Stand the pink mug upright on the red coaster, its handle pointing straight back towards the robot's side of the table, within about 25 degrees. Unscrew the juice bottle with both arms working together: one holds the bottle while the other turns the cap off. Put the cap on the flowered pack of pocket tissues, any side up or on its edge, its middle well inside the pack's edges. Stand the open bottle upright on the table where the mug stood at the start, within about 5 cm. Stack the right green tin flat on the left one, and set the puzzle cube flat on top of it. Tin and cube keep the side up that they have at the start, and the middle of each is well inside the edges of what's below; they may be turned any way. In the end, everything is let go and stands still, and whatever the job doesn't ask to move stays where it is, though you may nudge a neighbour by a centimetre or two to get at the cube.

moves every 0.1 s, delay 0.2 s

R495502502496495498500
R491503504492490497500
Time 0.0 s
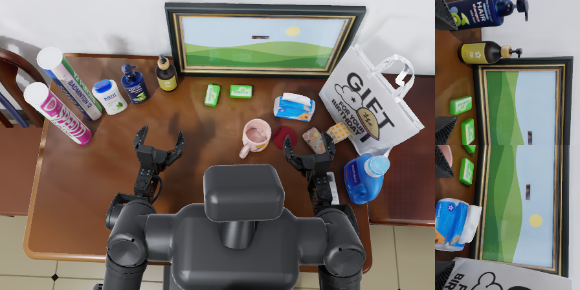C573 R565791356489528595599497512108e574765209 L453793360518528594598497482108e430766215

R486499510488482493500e555510538
R481501513484476490500e568514563
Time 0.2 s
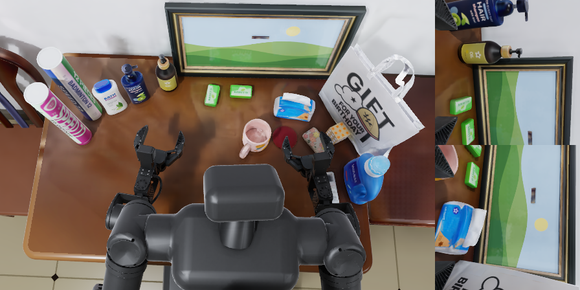C573 R563793356484534593598497517108e577766211 L453793360518528594598497482108e430766215

R479497516484471486489
R479495519485471485489
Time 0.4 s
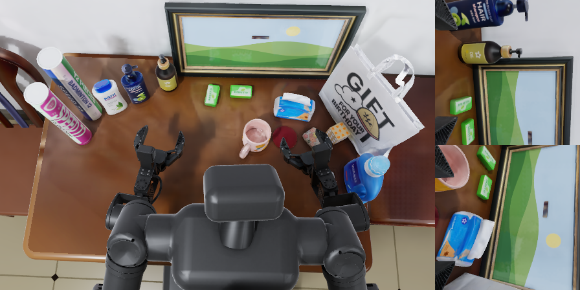C573 R559796357473546585595497532108e588768219 L453793360518528594598497482108e430766215

R480495521486472484478
R479497521486473484483
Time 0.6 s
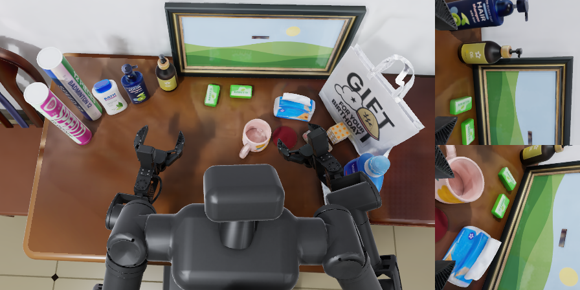C573 R554798358461560570585495552104e601770237 L453793360518528594598497482108e430766215

R480498519487474484475
R482499518489475483482
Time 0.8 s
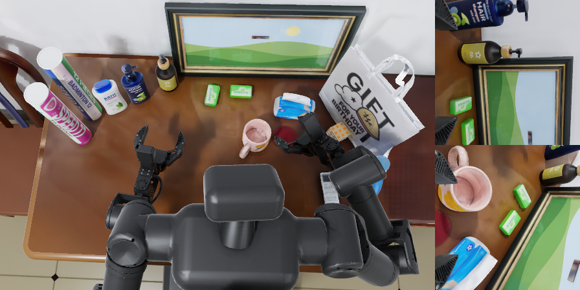C573 R549799361454572553572495569092e611768259 L453793360518528594598497482108e430766215

R484501516490477484474e507444581
R486501515491478485481e497446570
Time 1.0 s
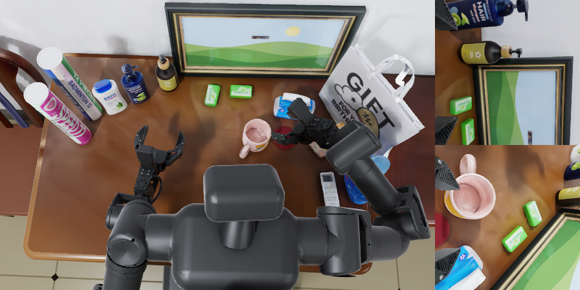C573 R545800363454581536558496582079e616760279 L453793360518528594598497482108e430766215

R491500514493483487478
R493500512496487489486
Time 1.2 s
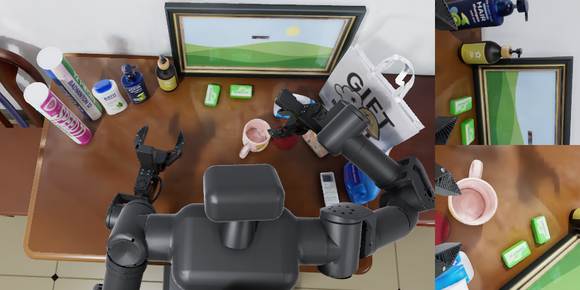C573 R541801365457588521543499590065e618750294 L453793360518528594598497482108e430766215

R494499507498492494491
R498498504500497498500
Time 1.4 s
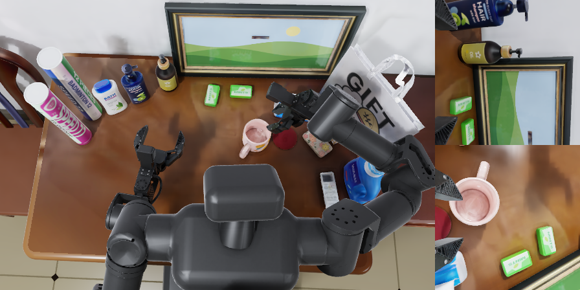C573 R539801367463592512533501595053e616742303 L453793360518528594598497482108e430766215

R501499502
hold
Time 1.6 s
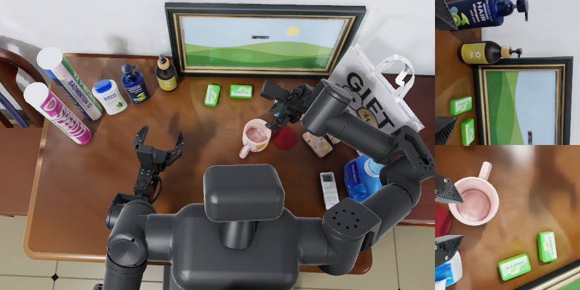C573 R538801368465593509528501596048e614739307 L453793360518528594598497482108e430766215

hold
hold
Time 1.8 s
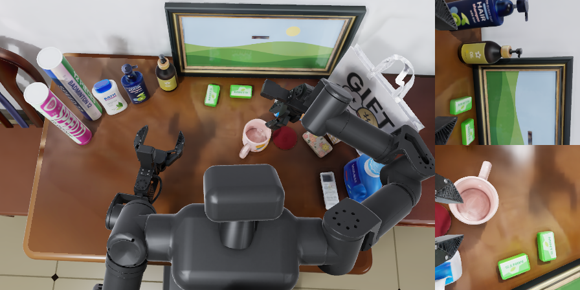C573 R538801369465593509528501596047e614739307 L453793360518528594598497482108e430766215

hold
R497508502
R493517503
R487528502 Le481496503
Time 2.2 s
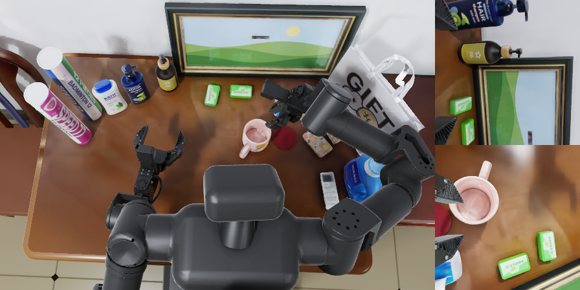C573 R538801369466593510528500596047e614739307 L453793360518528594598497482108e430766215

R485535503 Le476494504
R486533501 L502502499
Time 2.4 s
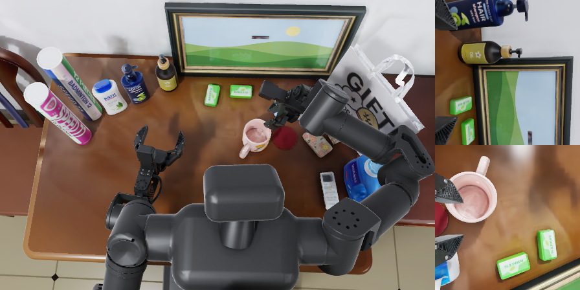C573 R537805370466593510528500596047e613741308 L453793360518527595598497483108e429766215

R489527499
R491522500
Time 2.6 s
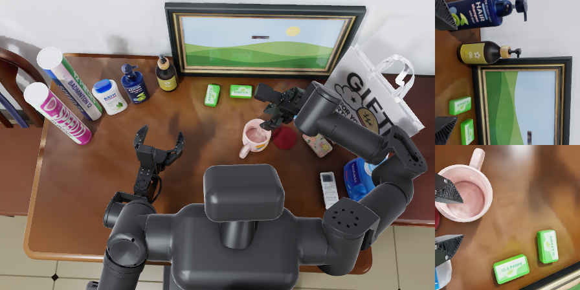C573 R534812371466593510528500596047e610744308 L453793360518527594598497482108e426765215

R493520500 Le481495504
R496513500500500500460 L506503506498504501500e474500514
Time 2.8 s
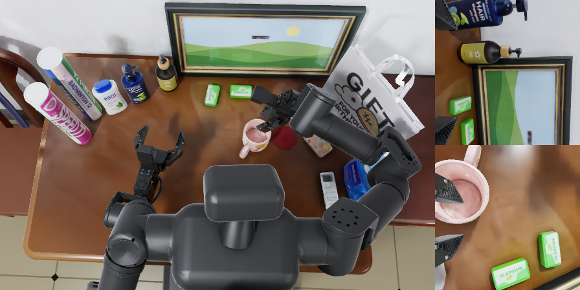C573 R532816372466593510528500596047e608747309 L453793360518527594598497482108e425765216

R497506499500500500460 L513506512497509502500
R498502499500500500464 L522506525495516504500
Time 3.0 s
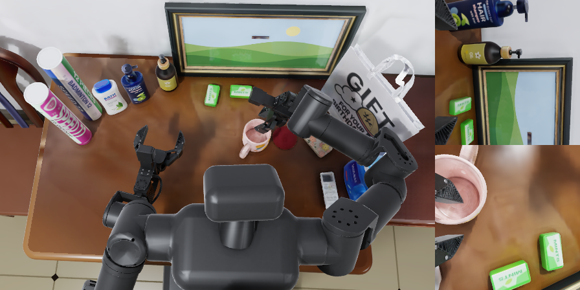C573 R531820372466593510528500596042e607748309 L453794360519528594598497481108e422765217

R499501500500500500483 L529509533493521505500
R500501500500500500492e501495503 L531507540494524507500
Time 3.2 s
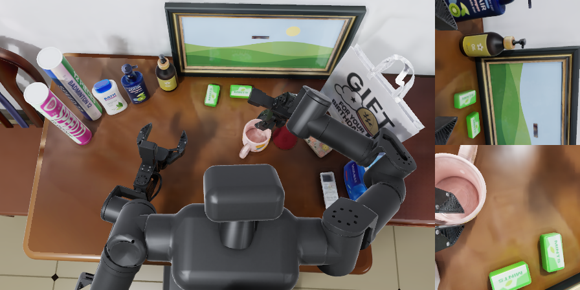C573 R530820372465593510528500596014e607749309 L458797362527533591596497473108e418767223

R500501500500500500492e501495503 L533509540494524507500
R502491499499499500492 L532510541494524508493
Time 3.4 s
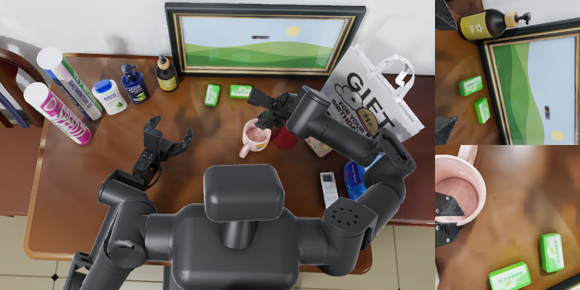C573 R530820372465593510528500596010e607749309 L465800368540539583590499457108e411771235

R503481499 L533511541495524508493
R510478504501490500492 L531512542495524509488
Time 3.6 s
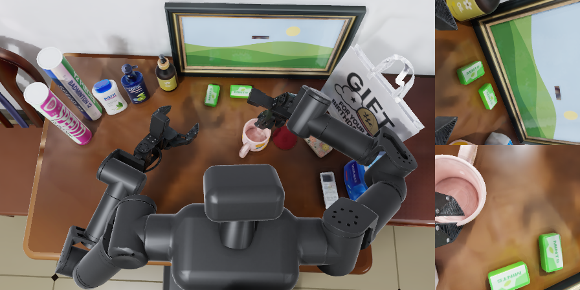C573 R530820371465593510528500596009e607748309 L472803375552546572581500441108e406773252

R516480507502480501492 L531514542495524510491
R530490508502475499492 L530514543496524510488
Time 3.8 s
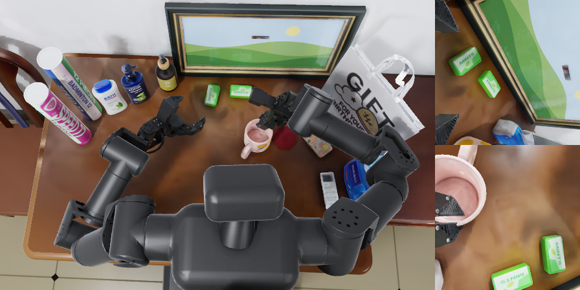C573 R531817370465593507524502597009e609745309 L480807382562552559569500428103e404773269

R534496508501473499492 L530514542496523510491
R534501505501473500492 L530516541496522510486
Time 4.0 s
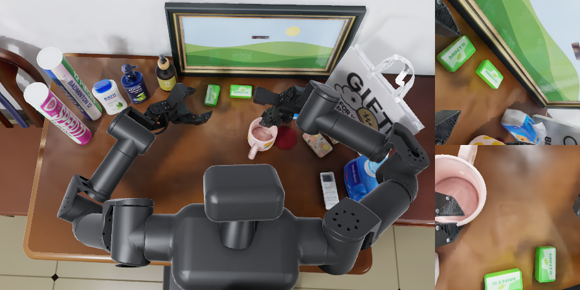C573 R535814371464593502507501600009e613739309 L487811388568558544554501416096e405770286

R532502505501474500492 L529515541497522510490
R525502504500480500492 L520512533498517508489
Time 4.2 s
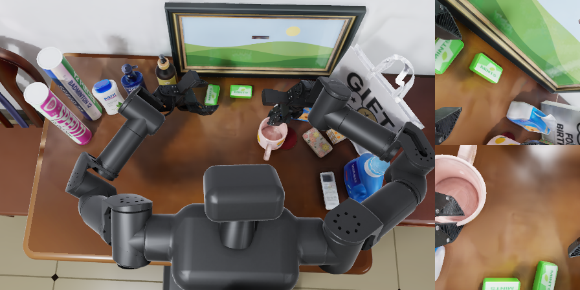C573 R541814371465593494486501599009e616735308 L495814395571564530539500408089e411766301

R517500505501486501492 L512508527499511506493
R506498504501494502492 L502505517500504503500
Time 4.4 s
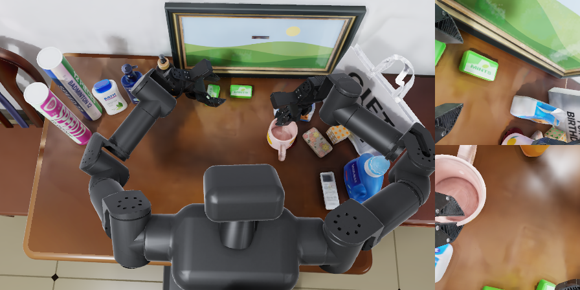C573 R548816371467594487468502595009e617734307 L502818401570569516523500403082e420762314

R500497504 L497500509
R496496503 L493500505
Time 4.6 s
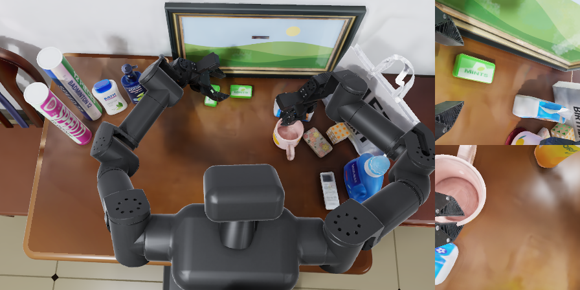C573 R551816371468594485460501592009e616734308 L505819405569572510516499401077e426759320

R495495502 L494500504
R495495502 L494500504
